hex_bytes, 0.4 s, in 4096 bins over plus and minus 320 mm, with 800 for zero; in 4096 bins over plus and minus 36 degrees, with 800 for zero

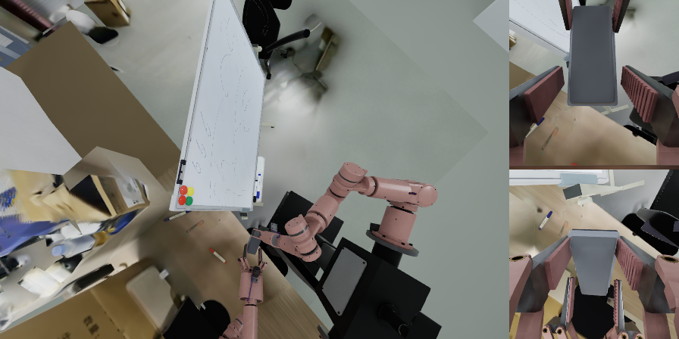R 15 788 -198, -40 91 -9, 88 35 -32, 46. L -12 798 -262, 3 70 72, 90 29 -32, 60. Camera 1224, -1 99 11, 100 1 0

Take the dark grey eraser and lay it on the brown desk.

7FE7FF7FE8057F97FC9847FC7FE8027FF7FA7F7986
